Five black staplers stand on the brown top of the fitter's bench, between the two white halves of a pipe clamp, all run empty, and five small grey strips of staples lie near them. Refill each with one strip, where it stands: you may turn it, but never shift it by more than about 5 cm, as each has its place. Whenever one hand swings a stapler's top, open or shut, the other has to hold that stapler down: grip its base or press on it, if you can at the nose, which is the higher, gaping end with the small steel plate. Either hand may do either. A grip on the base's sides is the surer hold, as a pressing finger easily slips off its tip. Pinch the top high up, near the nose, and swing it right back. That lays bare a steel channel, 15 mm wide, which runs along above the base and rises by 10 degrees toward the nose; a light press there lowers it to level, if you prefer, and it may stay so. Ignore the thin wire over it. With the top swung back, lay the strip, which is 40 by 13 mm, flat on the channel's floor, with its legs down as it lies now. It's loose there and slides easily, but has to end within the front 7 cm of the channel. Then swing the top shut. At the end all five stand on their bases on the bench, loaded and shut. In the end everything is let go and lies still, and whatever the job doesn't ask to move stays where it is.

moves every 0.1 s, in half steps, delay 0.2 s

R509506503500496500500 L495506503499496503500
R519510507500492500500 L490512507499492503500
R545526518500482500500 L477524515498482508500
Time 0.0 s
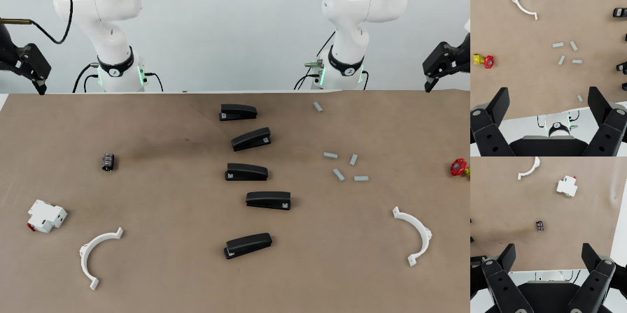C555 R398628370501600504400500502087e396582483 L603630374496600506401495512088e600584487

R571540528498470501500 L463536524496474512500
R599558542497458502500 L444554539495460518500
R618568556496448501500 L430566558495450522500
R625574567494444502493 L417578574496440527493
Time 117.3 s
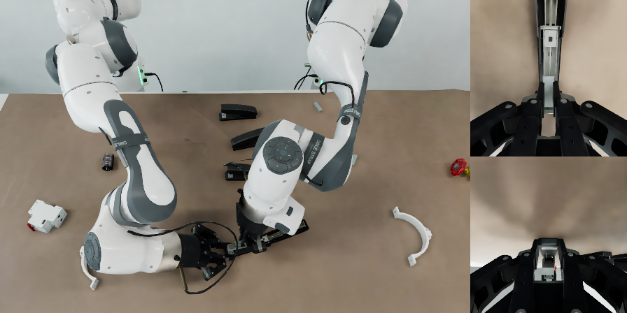C555 R498722329573564523470500595029e413647423 L505713331485599495532500405012e569628440

L497500499500500500509
hold
hold
hold
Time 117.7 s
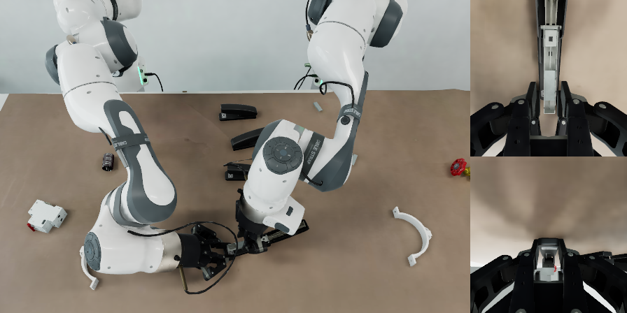C555 R498722329573564523470500595029e413647423 L505713331485599495532500405031e569628440

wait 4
L501488497
L501476497
L511456502499500506507
L520438506497500509507
L547442517494500520512
L571456528491502527505
L601478544490502535512
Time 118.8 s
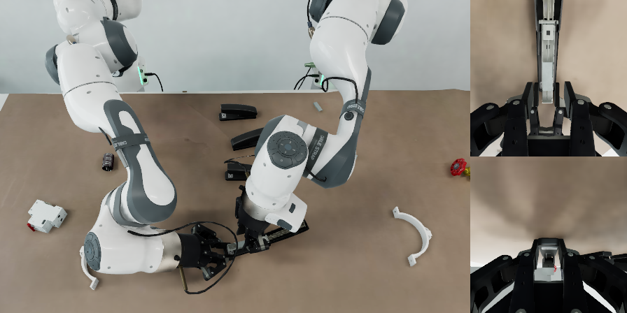C555 R498722329573564523470500595029e413647423 L505708330482598493533500405039e571625441

L620494560487502542507
L635502572485502546515
L642504579482502550508
L635510579484500544512
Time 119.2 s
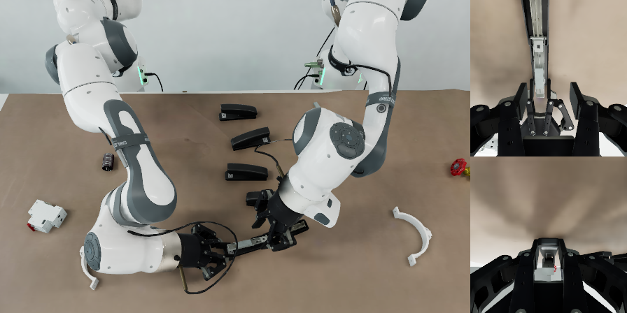C555 R498722329573564523470500595029e413647423 L519703331457589487532501405052e585611447

L624514572483500540506
L595534557485500529508
L568548542488500522500
L539556527492500513500
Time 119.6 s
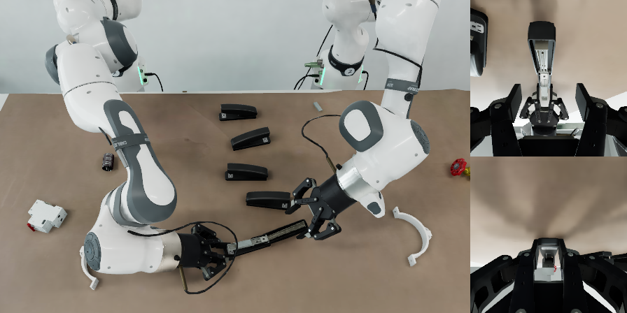C555 R498722329573564523470500595029e413647423 L538705340436575480532502405064e599602453

L517556515494500509500
L504546502494500506500
L498538497495500503500
L499524491
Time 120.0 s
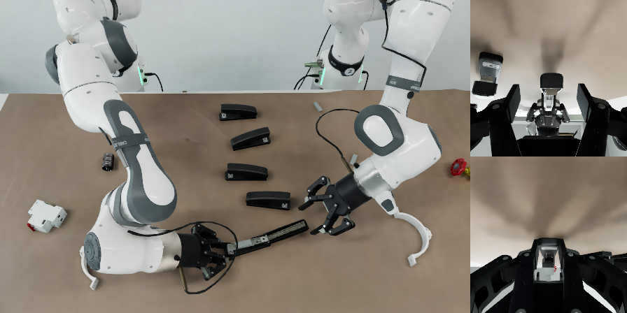C555 R498722329573564523470500595029e413647423 L544713345432570478532502405067e604602454

L499512491
L501502490
L501500490
L501498490
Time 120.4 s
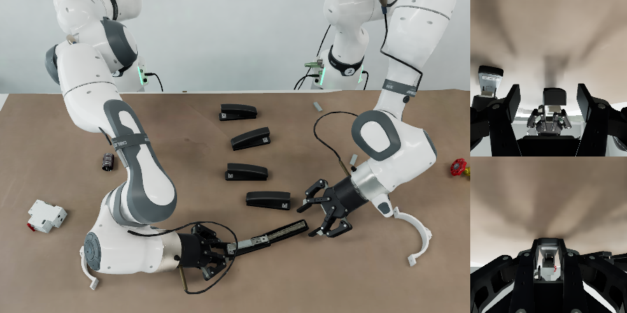C555 R498722329573564523470500595029e413647423 L544716345432570478532501405067e604603452

L501500490
L501500490
L500502493
L498502494
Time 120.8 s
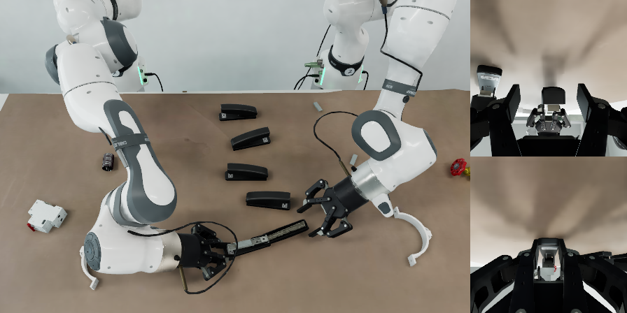C555 R498722329573564523470500595029e413647423 L544716345432570477532501405067e605603452

L498502494
L497500495
L498498494
L498498494
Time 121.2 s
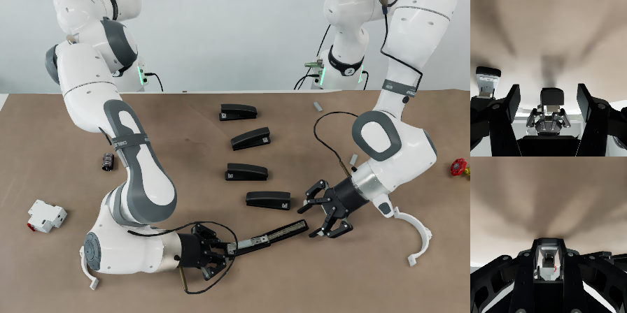C555 R498722329573564523470500595029e413647423 L544716345432570477532500405067e605603452

L499498496
hold
hold
hold
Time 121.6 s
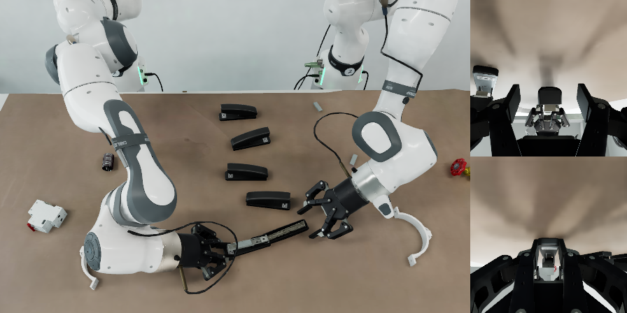C555 R498722329573564523470500595029e413647423 L544716344432569477532500405067e605604452

hold
L499500503500502500460
L499500503500502500460
L499500503500502500460
L499500503500500500460
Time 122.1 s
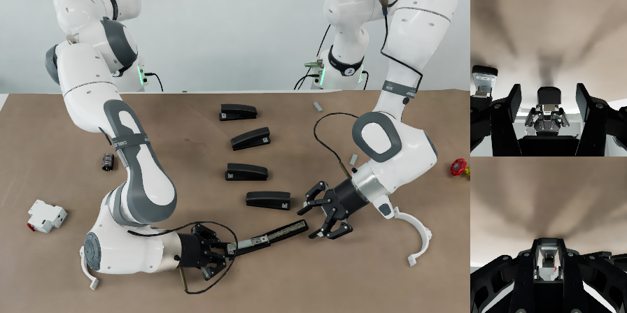C555 R498722329573564523470500595029e413647423 L544716344432569477532500405049e605604452

L499500503501500502466
L499500503501500502474
L499500503501500502474
L499500503501500502474
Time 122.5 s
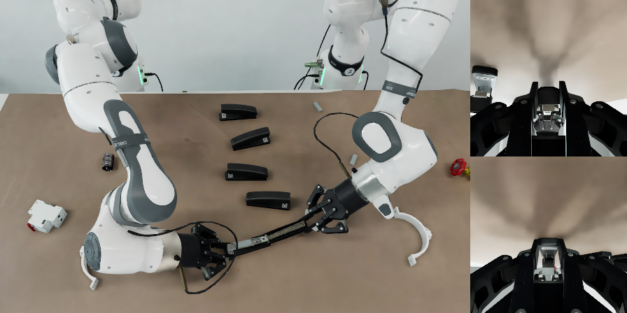C555 R498722329573564523469500595029e413647423 L544716344432569477532500405026e605604452

hold
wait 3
L498490501505500490490
L498480501508502480490
L496464501513500465490
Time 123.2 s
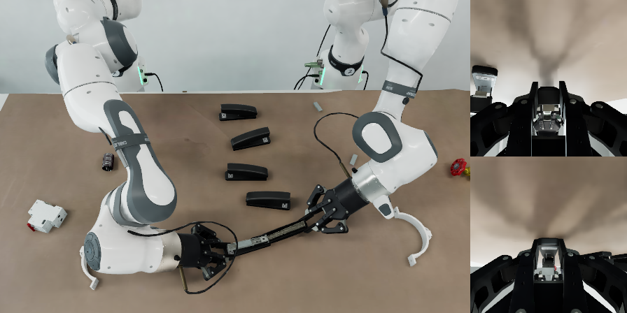C555 R498722329573564523469500595029e413647423 L544716344431569476532500405026e605604452

L494450502517500453490
L490440499517498446490
L486434500516498444490
L481434496516498444490
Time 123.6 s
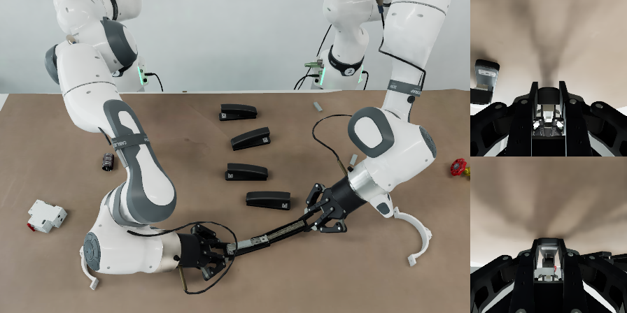C555 R498722329573564523470500595029e412647423 L543712343444581483531501405026e599602454

L475434495516498444490
L465430490511498459490
L456426484506498472490
R502500496 L444430477500498486490
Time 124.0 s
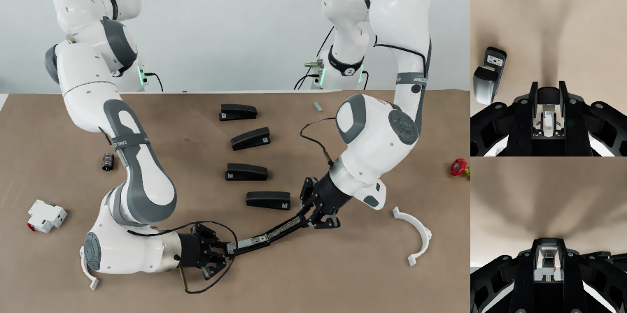C555 R498722329573564524469500595029e412647423 L540705343467594491531502405026e592601456

R502500496 L438436471498498489490
R502500496 L429444465497498492490
R502500496 L419450460496498493490
R502500496 L410460458496496493490
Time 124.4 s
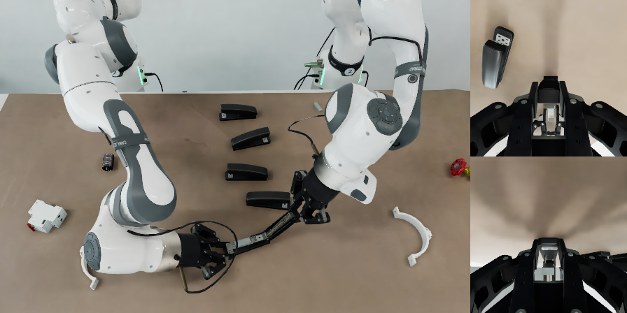C555 R498722329573564524469500595029e412647423 L533697342471596494531503405027e588602455

R503500498 L404468455494496494490
R506500498 L401482455495496496490
R506500498 L399494456495498496490
R506500498 L399508456495498496490
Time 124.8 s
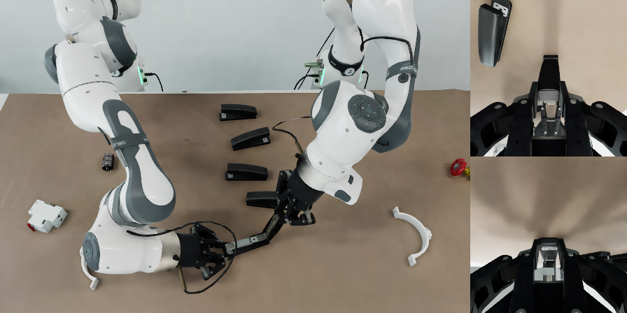C555 R497722329573564524469500595029e412647423 L523692338471596494531503405027e584606452

R506500498 L402520456496498493490
R506500498 L405532457496496493490
R504500499 L409542459496496493490
R504500499 L414552460496496493490
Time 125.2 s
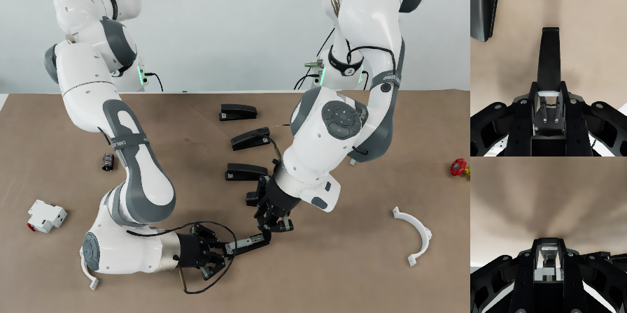C555 R497722329573564523469500595029e412647423 L513693335471595494530503405027e580612447

R504500499 L421558463496496493490
R504500499 L441544472496498493490
R504500499 L453548476495498492490
R504500499 L462546479495498492490
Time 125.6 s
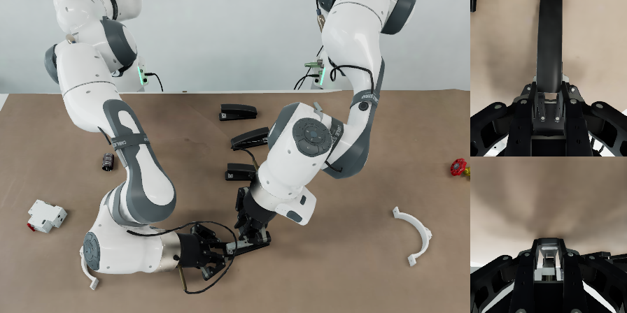C555 R497722329573565523469500595029e412647423 L501700331470595494531504405027e574623442

L474538481495496492490
L478536485495496492490
L484532487495496492490
R496500498 L487526487495496492490
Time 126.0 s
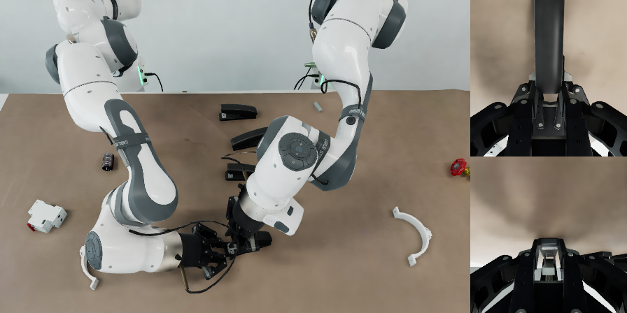C555 R499722329573565523469500595029e413647423 L497706329470595494530504405027e571629439

R495500496 L488526489493496490490
R495500496 L491528489493496490490
R495500496 L491524489493496490490
R495500496 L493524490493496490490
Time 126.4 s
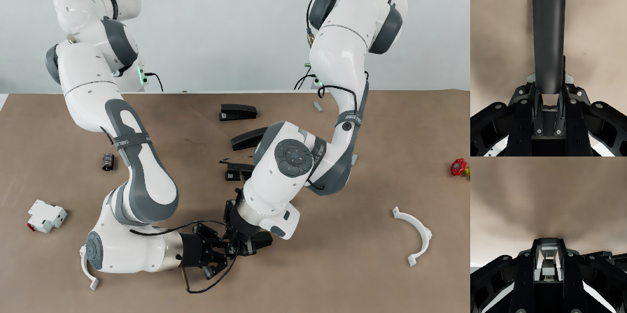C555 R499722329573565523469500595029e413647423 L496709329470595495530504405026e570631438

R495500496 L493524490493496490490
R495500496 L493524490493496490490
R495500496 L495524492493496490490
R495500496 L495524492493496490490
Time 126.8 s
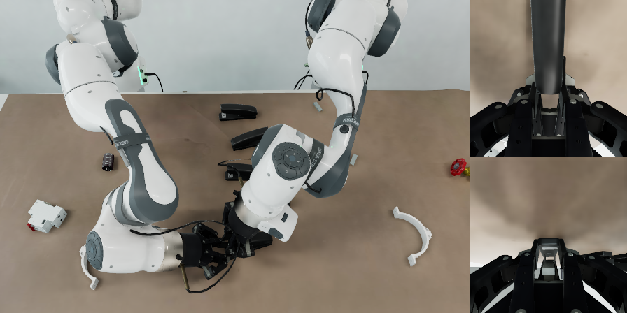C555 R499722329573565523469500595029e413647423 L495711328469595495530504405026e569633438

R495500496 L495524492493496490490
R495500496 L497520492493496490490
R495500496 L497516492493496490490
R495500496 L498516494493496490490
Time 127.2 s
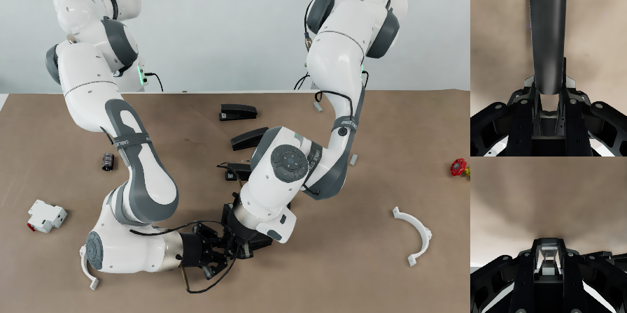C555 R499722329573565523469500595029e413647423 L495712328469595494530504405026e569634438

R496500498 L498516494493496490490
R496500498 L498516494493496490490
R496500498 L498516494493496490490
R496500498 L498516494493496490490
R496500498 L498516494495496492490
L499516496497496492490
L501514497498498494490
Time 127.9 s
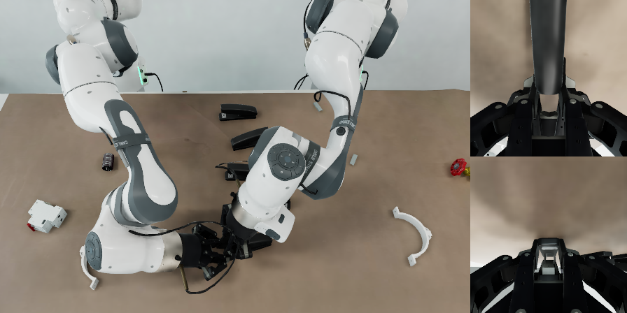C555 R498722329573564523470500595029e413647423 L494712328471595492531502405026e568634438

L503514498
L503514498
L503514498
R498498501500498500529 L502506499499498496532
R498498501500498500529 L503498501499498496532
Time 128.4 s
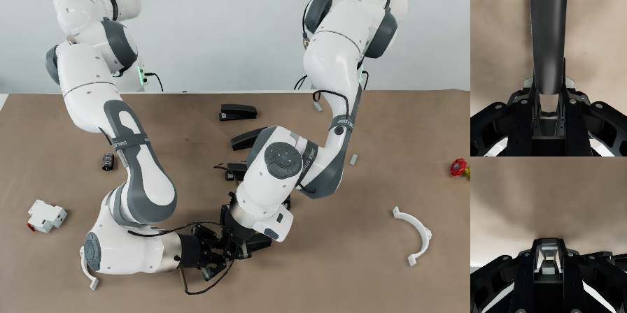C555 R498722328573564523470500595029e413648423 L494712327472596492531501405026e568634438

R488492496500498500529 L504492502499498496532
R479486497502498499521 L506482501499498496522
R461468495502498499508 L513454501498498497510
R444452491 L519432504
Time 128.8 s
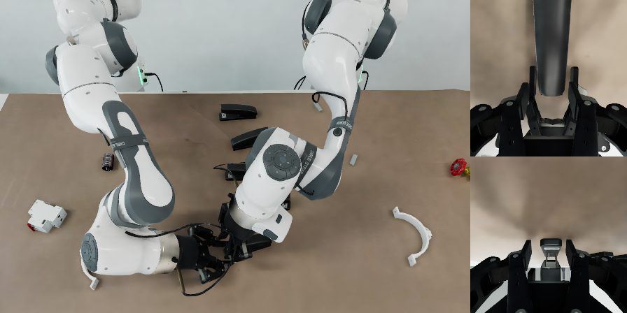C555 R496721327573564522471501596058e412648423 L494714328472596493531502405058e568634438

R447424496 L524416518498500494500
R456402505 L527408535499502491500
R476400533501498502500 L528420558498504487500
R490406557504502502500 L530436578501506483500
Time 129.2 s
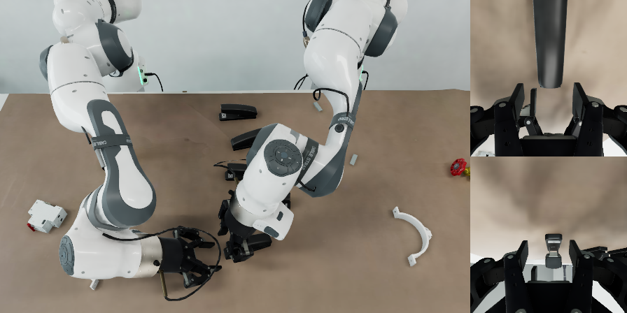C555 R487714323574563521471502596058e408646423 L494708328472596492530501405058e568631440

R499434594506506501500 L528454606500510478500
R501460619506510501500 L529464622501512476500
R497484648504512499500 L531468635501514473500
R492498670503512498500 L533470641500514474500
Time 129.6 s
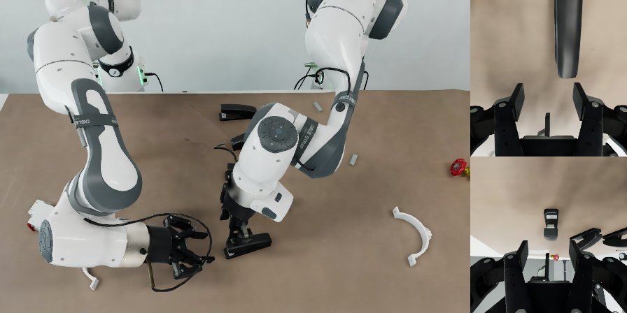C555 R486702326576562519474502597058e405633426 L495703338479598494525500403058e569621445

R487504695502516496500 L534468643500516474500
R480506711501518497500 L535470642500516474500
R474506720501518497500 L537470636501516476500
R470506725500520500500 L536470632501514476500
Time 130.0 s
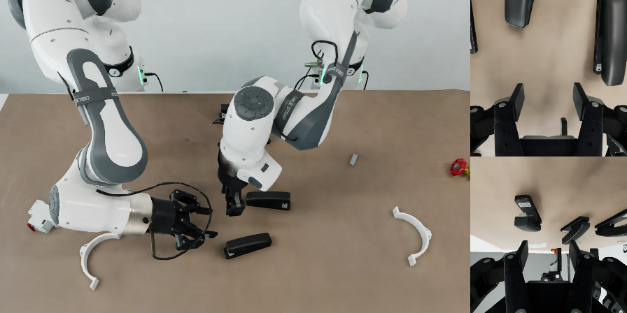C555 R488701341580558515481501598058e402615435 L496702354489599497517499401058e569611453

R468510710498518501500 L534474621500512478500
R467516694499518503500 L532476611500512478500
R471536660498516504500 L526488595500512481500
R477552630498514504500 L519500581501510483500
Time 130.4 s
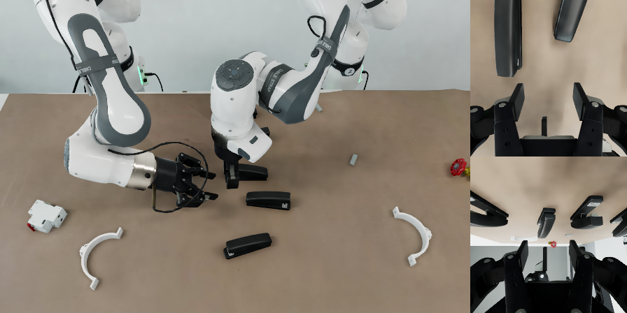C555 R488700368585552507492499600058e401597452 L497701374500600500508500400058e569602462

R487574590498510504500 L511514560498508487500
R496590563498508504500 L504524543500506488500
R509586539497504502500 L503520527497504492500
R521582529 L499516513497502495500
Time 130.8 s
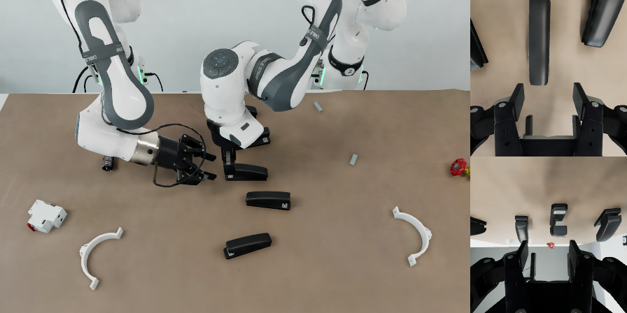C555 R487707381585552502498499600058e402592459 L497705383508600502502501400058e569600466

R525566524 L498512504
R526548519 L496508498
R519528514 L495502496
R510516512 L497496495
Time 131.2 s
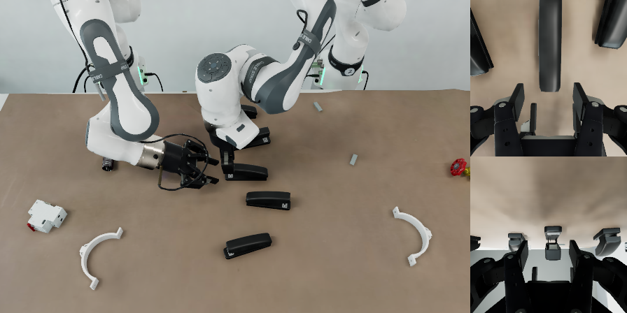C555 R490717383586551502499498600058e402595454 L497709386510599503501503400058e568601466

R504510514496500505500 L497490495494500499500
R501510516496500505500 L497486495494500499500
R501510516 L497486495494500499500
R499508517 L497486495494500499500
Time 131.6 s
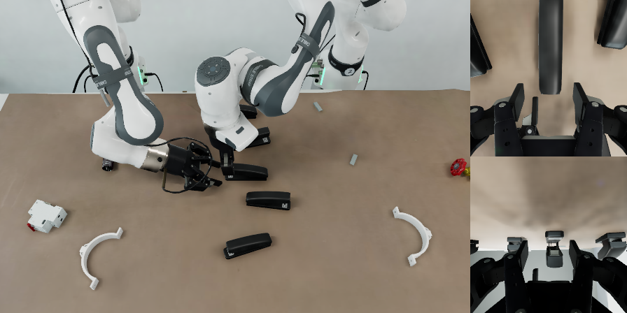C555 R491718383586552501499499600058e403597453 L497710386510599503501503400058e567601465

R495506515 L497486495
R495502510 L497486495
R493498504 L499488498
R494494502 L502492499
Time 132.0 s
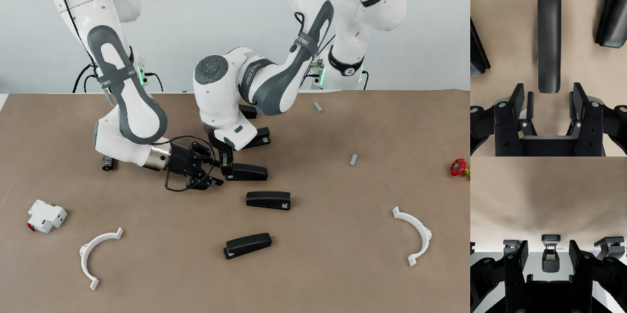C555 R492719384585553501499500600058e403597453 L496709385511599501501501400058e567601466

R496492501 L503494501
R496492501 L504498502
R496494501 L504500502
R496496501 L504502502
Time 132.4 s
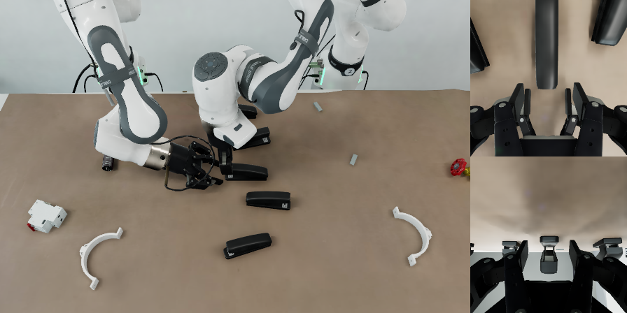C555 R492719385585553501499500600058e403596453 L496708384510599500501500400058e567601466

L504502502
L504502502
L504502502
L504502502
